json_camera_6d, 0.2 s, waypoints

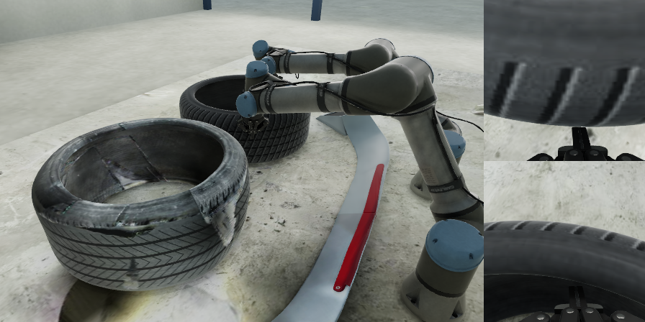R 165 -394 1790, 29 33 90, 90 23 -37, 0. L 41 -104 1382, -2 66 75, 100 -6 8, 0. Camera 788, 0 -86 -51
{"right": {"position": [0.165, -0.394, 1.790], "rotation": [0.330, -0.915, 0.232, 0.898, 0.229, -0.375], "gripper": 0.000}, "left": {"position": [0.041, -0.104, 1.382], "rotation": [-0.095, -0.748, 0.656, 0.995, -0.056, 0.079], "gripper": 0.000}}

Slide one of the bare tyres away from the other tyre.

{"right": {"position": [0.167, -0.393, 1.793], "rotation": [0.345, -0.918, 0.197, 0.891, 0.254, -0.376], "gripper": 0.000}, "left": {"position": [0.042, -0.103, 1.384], "rotation": [-0.051, -0.755, 0.654, 0.999, -0.032, 0.041], "gripper": 0.000}}
